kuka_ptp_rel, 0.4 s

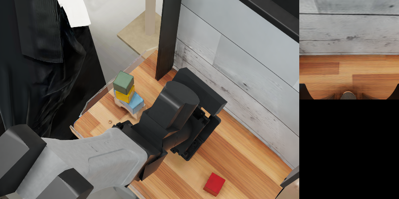R joints 3 87 27 16 3 2, 328 10 23, 72 -2 -69, -2 -100 1, 50. Camera 85 -124 773, 29 29 -91, 70 -72 0

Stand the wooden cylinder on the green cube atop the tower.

PTP_REL {A1 -0.12, A2 0.16, A3 0.29, A4 0.11, A5 -0.30, A6 -0.16}
GRIP(15.6)
